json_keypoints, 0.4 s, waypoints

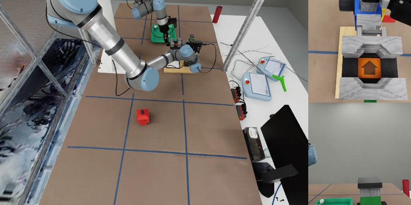R 640 14 265, -2 100 1, 100 2 0, 30. L 457 9 235, 28 -1 -96, 2 -100 2, 36. Camera 410 -1103 1005, -3 57 -82, 100 6 1
{"right": {"points": [642.3, -105.9, 263.9, 614.7, 13.5, 264.6, 665.1, 14.5, 264.8]}, "left": {"points": [423.6, 10.1, 349.8, 458.0, -19.2, 235.2, 456.8, 36.4, 234.1]}}

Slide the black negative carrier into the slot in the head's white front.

{"right": {"points": [642.5, -122.4, 263.7, 606.3, -3.1, 265.4, 673.9, -1.8, 265.7]}, "left": {"points": [408.9, 10.9, 395.1, 443.1, -18.9, 280.5, 441.9, 37.2, 279.3]}}
